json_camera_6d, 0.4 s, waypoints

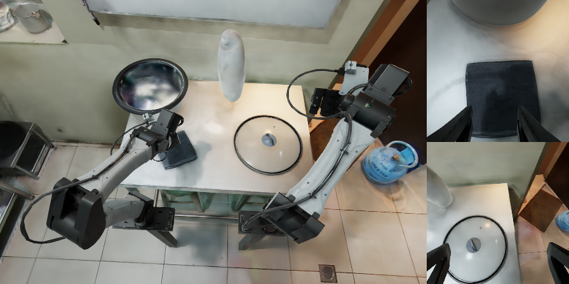R 332 -117 663, 9 -33 94, 99 13 -5, 98. L -178 -7 875, -11 -5 99, 93 -36 9, 46. Camera 877, 2 -49 -87
{"right": {"position": [0.332, -0.117, 0.663], "rotation": [0.102, -0.936, -0.338, 0.991, 0.126, -0.050], "gripper": 0.098}, "left": {"position": [-0.178, -0.007, 0.875], "rotation": [-0.353, -0.931, -0.090, 0.929, -0.361, 0.088], "gripper": 0.046}}

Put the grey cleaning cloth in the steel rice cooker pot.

{"right": {"position": [0.331, -0.117, 0.663], "rotation": [0.102, -0.936, -0.338, 0.991, 0.126, -0.050], "gripper": 0.098}, "left": {"position": [-0.218, 0.039, 0.904], "rotation": [-0.388, -0.921, -0.033, 0.890, -0.384, 0.245], "gripper": 0.044}}
